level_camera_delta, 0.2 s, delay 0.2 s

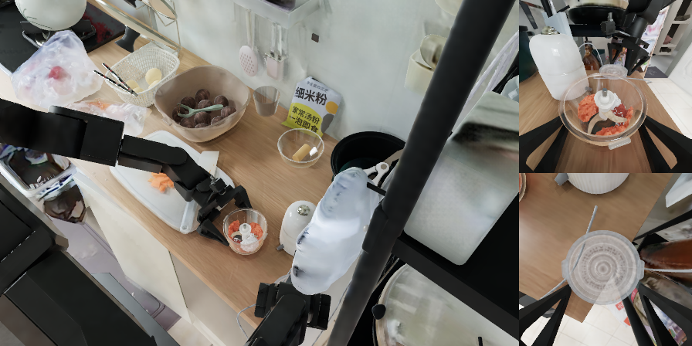R 70 923 375, 6 95 30, 98 0 -20, 99. L -47 901 560, 71 26 -65, -67 -1 -74, 93. Camera 940, 0 78 63, 100 0 0

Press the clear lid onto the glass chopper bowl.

R499503502500500500501 L501498500500500499494
